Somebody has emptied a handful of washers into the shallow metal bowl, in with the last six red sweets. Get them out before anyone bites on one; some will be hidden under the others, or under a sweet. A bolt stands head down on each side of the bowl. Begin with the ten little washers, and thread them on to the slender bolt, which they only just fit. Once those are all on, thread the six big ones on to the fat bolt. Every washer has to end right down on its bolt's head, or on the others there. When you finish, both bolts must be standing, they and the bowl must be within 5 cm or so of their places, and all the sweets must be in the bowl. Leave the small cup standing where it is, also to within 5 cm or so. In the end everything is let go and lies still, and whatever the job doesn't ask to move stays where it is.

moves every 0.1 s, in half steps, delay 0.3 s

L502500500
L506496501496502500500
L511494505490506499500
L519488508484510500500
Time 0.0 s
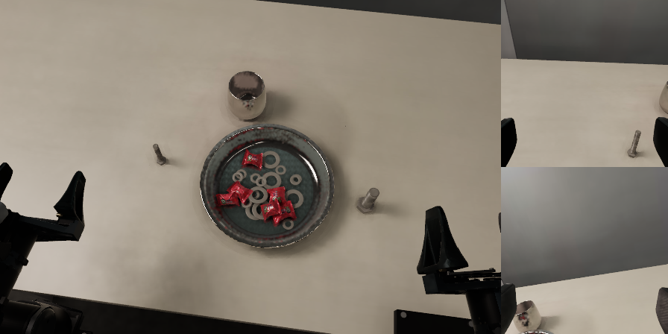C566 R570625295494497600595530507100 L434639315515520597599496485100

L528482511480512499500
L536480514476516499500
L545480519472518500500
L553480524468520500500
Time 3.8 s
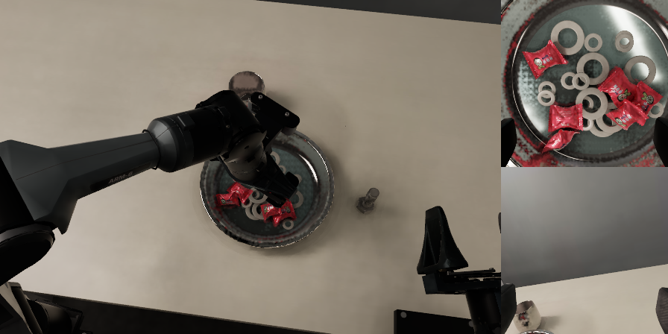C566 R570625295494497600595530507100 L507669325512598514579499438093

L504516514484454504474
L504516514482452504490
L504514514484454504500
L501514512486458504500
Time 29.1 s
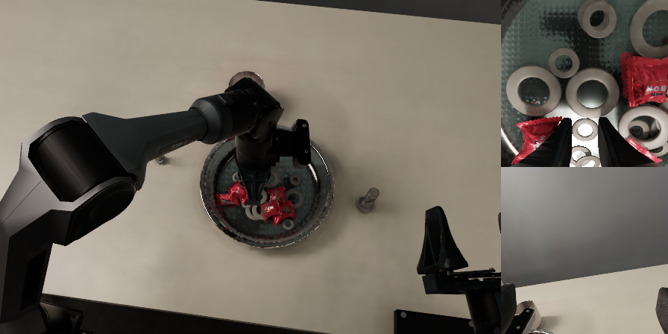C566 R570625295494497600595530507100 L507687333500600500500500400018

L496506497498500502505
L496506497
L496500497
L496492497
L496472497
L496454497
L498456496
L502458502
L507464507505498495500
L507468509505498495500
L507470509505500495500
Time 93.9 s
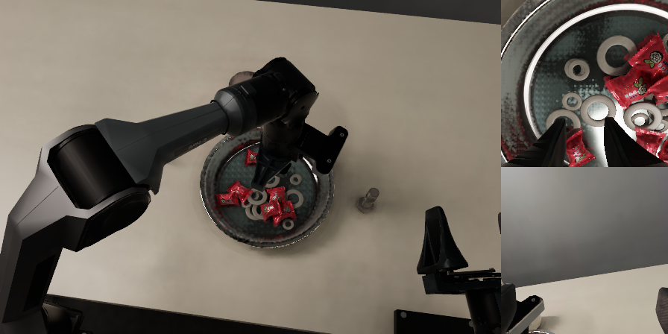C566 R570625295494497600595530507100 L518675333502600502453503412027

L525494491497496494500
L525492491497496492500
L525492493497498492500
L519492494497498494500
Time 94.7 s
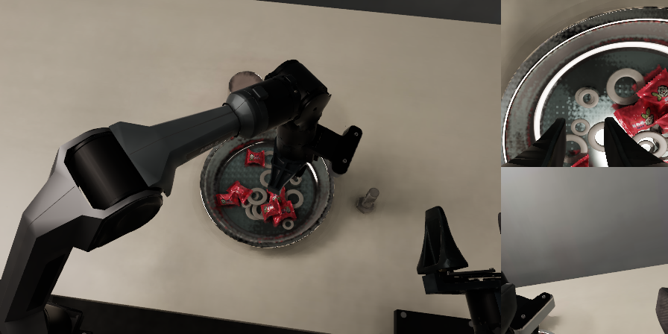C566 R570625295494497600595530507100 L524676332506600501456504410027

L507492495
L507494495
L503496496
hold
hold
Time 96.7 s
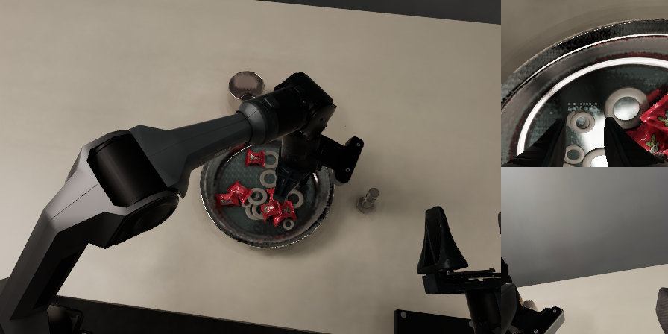C566 R570625295494497600595530507100 L526683330503600497457499410027

L500514500
L500512500
L500512500
L500510500
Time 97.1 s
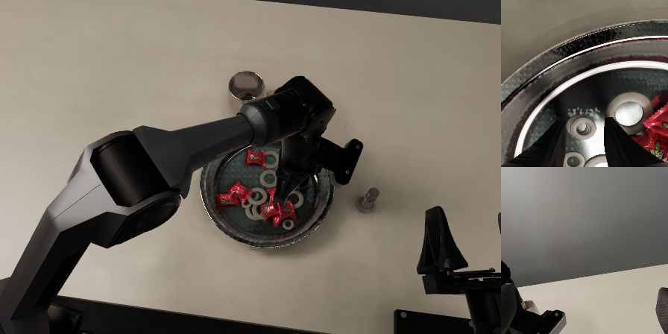C566 R570625295494497600595530507100 L526685330504600497457499410027

L500510500
L498508500
L500506500
hold
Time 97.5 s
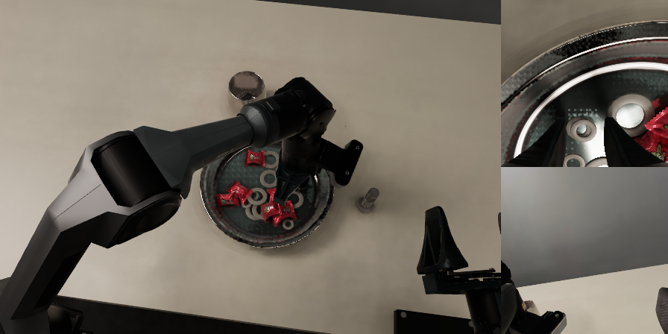C566 R570625295494497600595530507100 L526686330504600497457499410027

L500502500500500500494
L500504500500500500494
hold
hold
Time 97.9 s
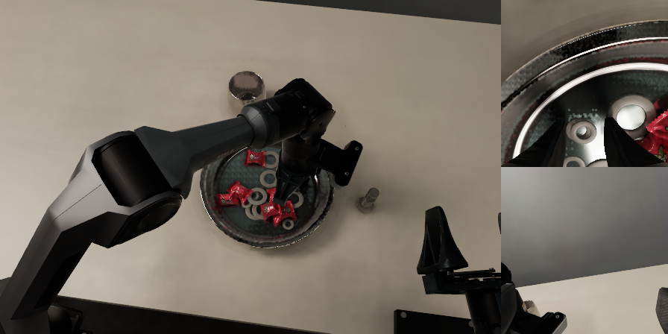C566 R570625295494497600595530507100 L526686330504600497457499410026

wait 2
L498502502502500500491
L498502502500500500491
L498502502500500500494
L498502502500500500495
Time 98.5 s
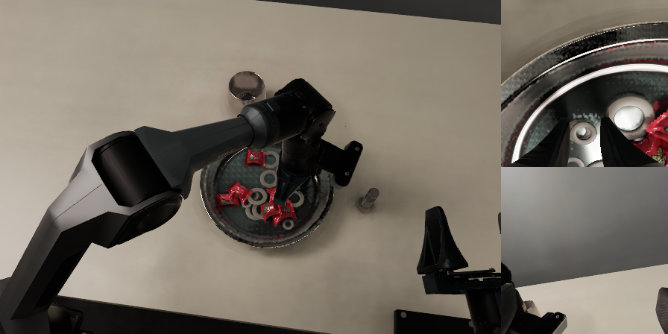C566 R570625295494497600595530507100 L526686330504600497457499410020

L498502500500500502495
L498502500500500502505
hold
L498494500
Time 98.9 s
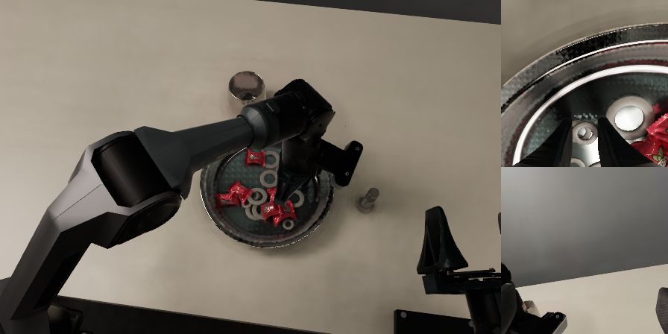C566 R570625295494497600595530507100 L526686330504600498457500410018

L498486500
L496468500
L498448500
L498452500
L500458504
L502464504
L505466505
L505466505
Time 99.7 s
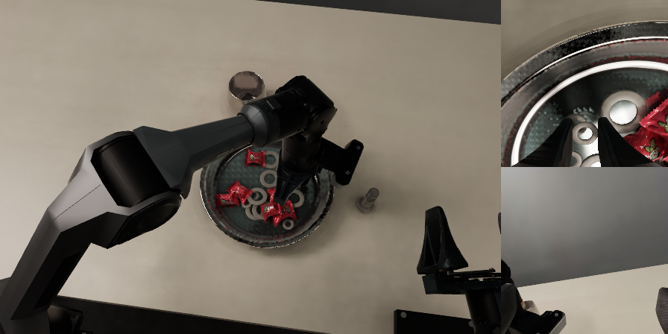C566 R570625295494497600595530507100 L525684330502600496457498410018

L505466505
L502472504
L502482504
L500492502
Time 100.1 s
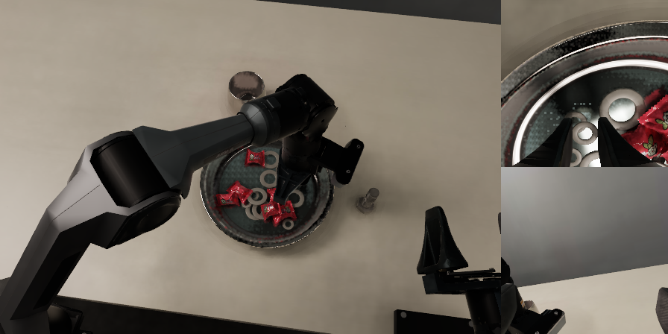C566 R570625295494497600595530507100 L526683330503600496457498410018

hold
hold
hold
L486468500506504497500
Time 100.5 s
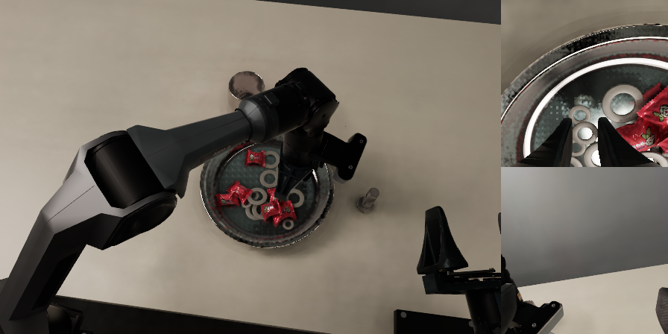C566 R570625295494497600595530507100 L526680330504600498457500410018

L470436502514508496500
L444440505512510502500
L429462509509512509500
L419486510506512513500
L411498513504510516500
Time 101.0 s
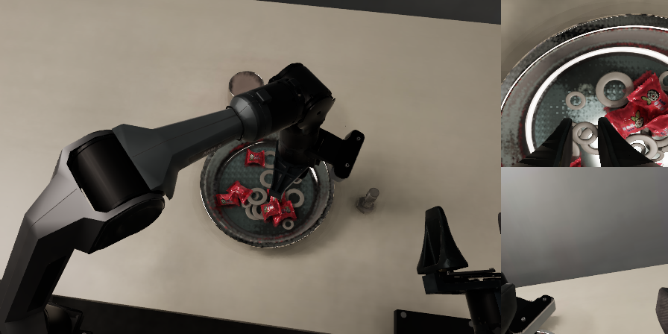C566 R570625295494497600595530507100 L523674330504600501455503411018

L409500513504510516500
L413498513504510514500
L411498513503512512500
L411498515505512511500
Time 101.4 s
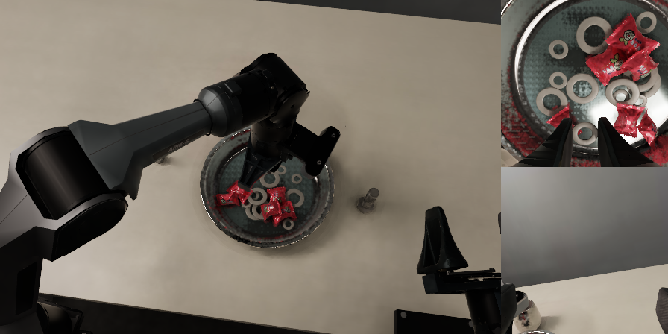C566 R570625295494497600595530507100 L511669331498600504450503413018

L413498515507512509500
L413498515507512509500
L413500515507512509500
L415500515507512509500
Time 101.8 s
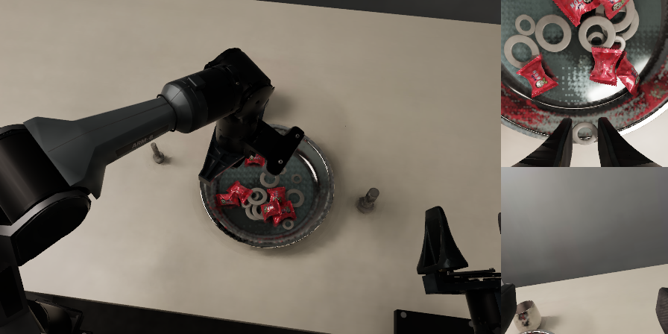C566 R570625295494497600595530507100 L496667333491599506446501416018

L419500514505510509500
L425500513505510507500
L435500510505510507500
L447502509505508505500
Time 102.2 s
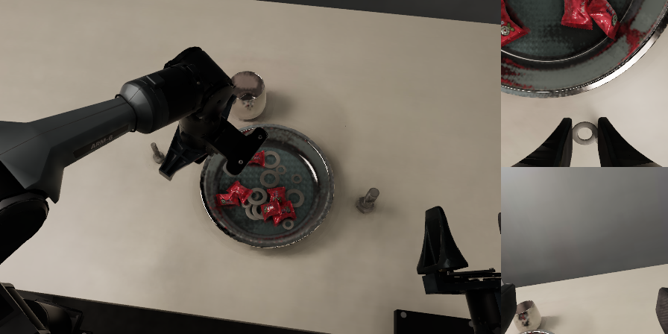C566 R570625295494497600595530507100 L482666334487599510442501419018

L459504507503508506500
L471510510500506502500
L479516511
L483520512
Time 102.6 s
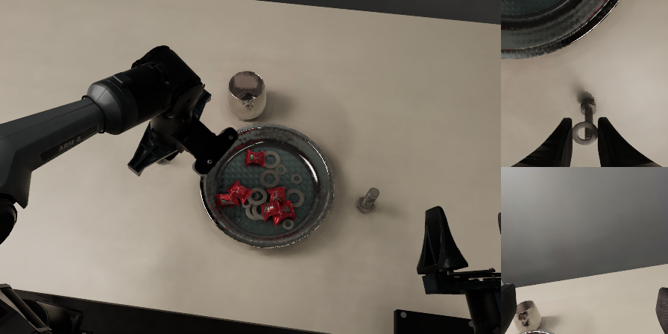C566 R570625295494497600595530507100 L472665336484598513439500421018

L489518509
L491520507
L489522507
L487524508
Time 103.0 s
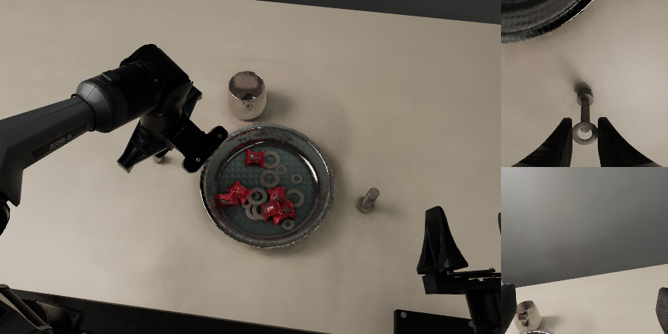C566 R570625295494497600595530507100 L468665337484598514438500421018

L489524507
L493522505
L494520501
L496520500
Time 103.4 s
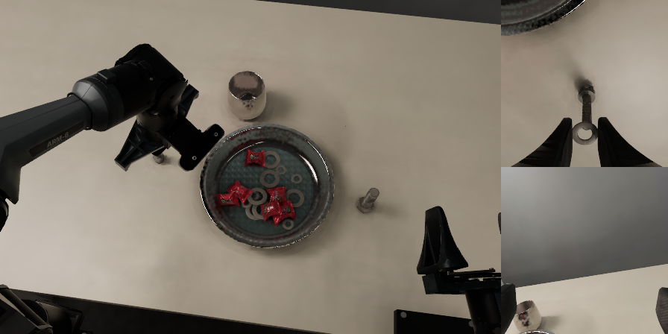C566 R570625295494497600595530507100 L467666339484598514438502421018

L496520499
L496518500
L496514500
L496508500
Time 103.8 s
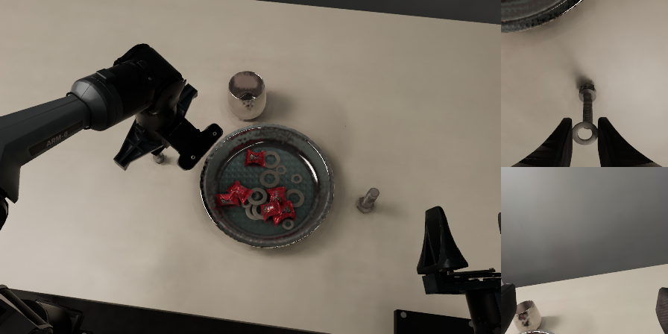C566 R570625295494497600595530507100 L467667339484598514438502422018

L498504500
hold
hold
hold
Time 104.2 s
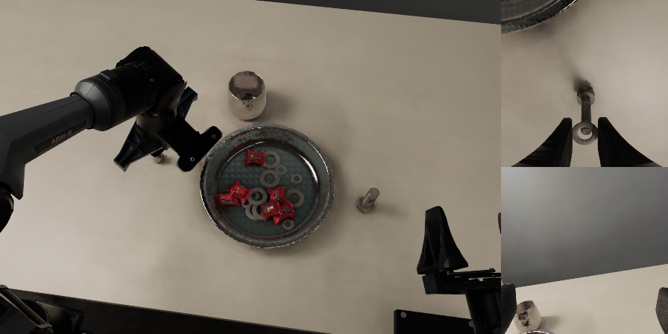C566 R570625295494497600595530507100 L466669339484598513437500422018

hold
L498504500
L494510503
L493510505
L491510507
L491510507
L493510507
L493510507
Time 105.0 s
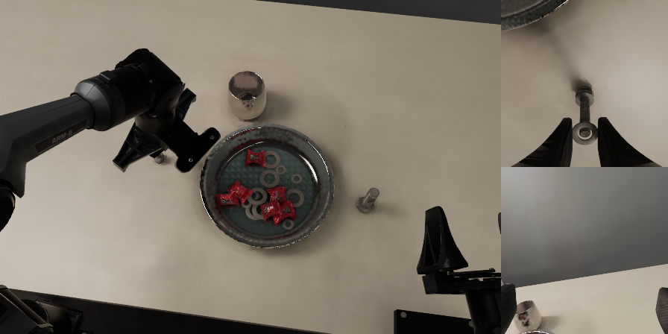C566 R570625295494497600595530507100 L465670339484598513437500422018

L495508505
L495508505
L495506505
L495506505
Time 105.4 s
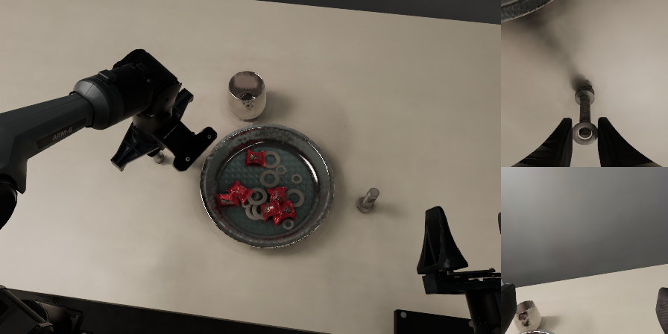C566 R570625295494497600595530507100 L464672340484598513437500422018

L496504502
L498504502
L500504500
L502506500
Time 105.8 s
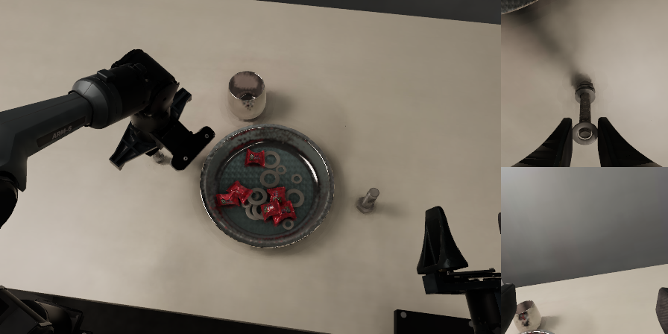C566 R570625295494497600595530507100 L463672341484598514437500422018

L502508498
L502510498
L502508498
L502504500
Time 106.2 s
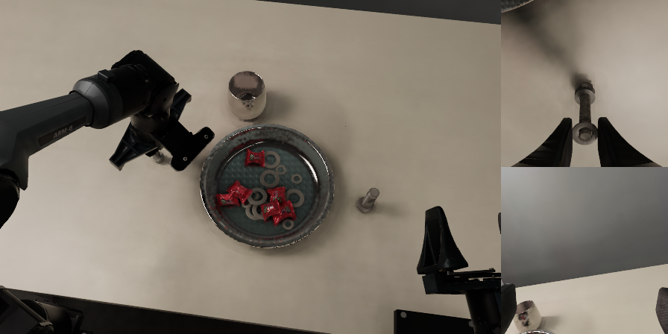C566 R570625295494497600595530507100 L463673341484598513437500422018

hold
hold
hold
L502506500
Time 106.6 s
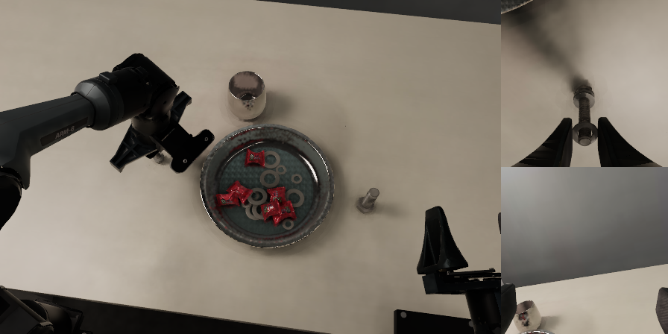C566 R570625295494497600595530507100 L463674341484598513437500423018

L502514500
L502522500
L502526500
L502526500
L500524500
L500514500502498500514
L500506500502498500509
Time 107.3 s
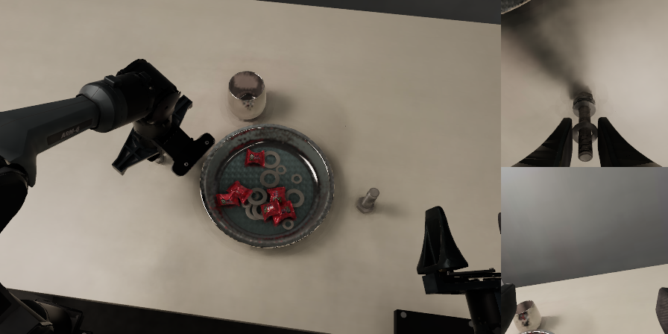C566 R570625295494497600595530507100 L463678341484598513437500423018

hold
hold
hold
hold
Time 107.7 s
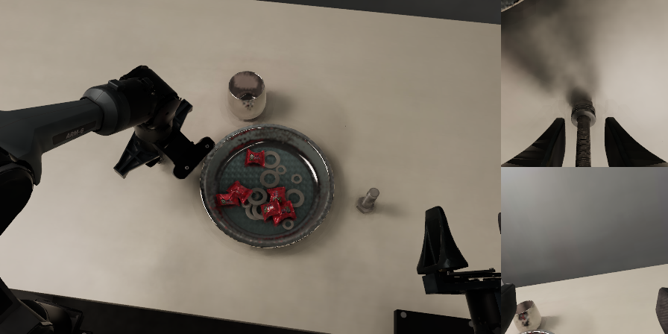C566 R570625295494497600595530507100 L463680341483598514437500422028

hold
L511478493
L519456488
L542446481498506500500
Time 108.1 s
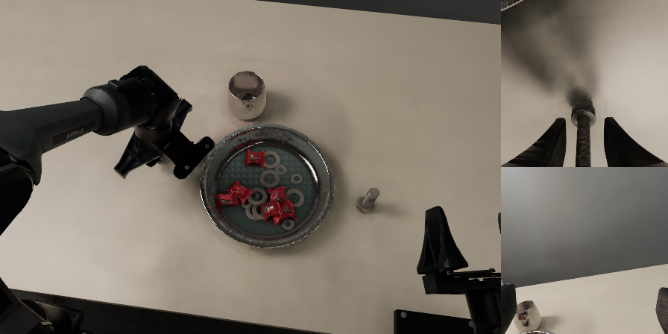C566 R570625295494497600595530507100 L463680341483598514438500422027

L562440476498510498500
L558454479498508496500
L566472482495514495500
L577484484493518495500
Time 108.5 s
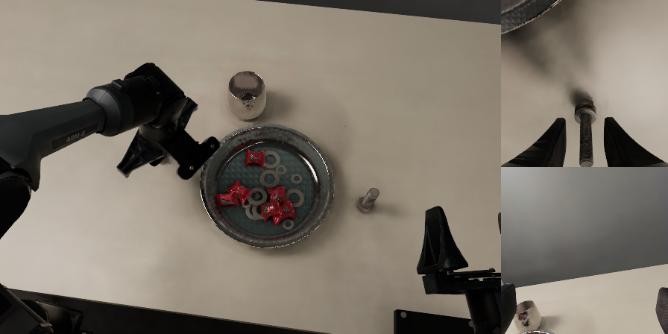C566 R570625295494497600595530507100 L468675339482597514435499424027

L587492485491524495500
L591500483490528497500
L591502483490528497500
L589502483490528497500
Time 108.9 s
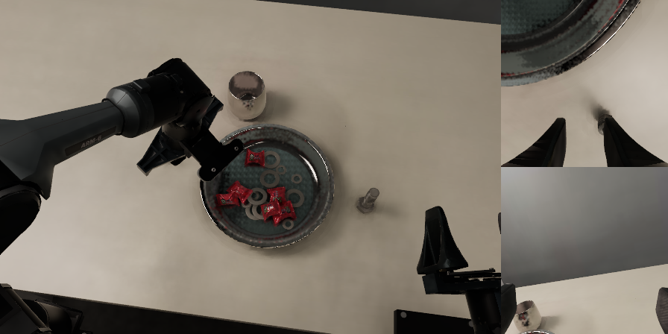C566 R570625295494497600595530507100 L477672338486598514429500429027

L591500483489528495500
L590500481489530495500
L590500481489530495500
L590500481491530495500
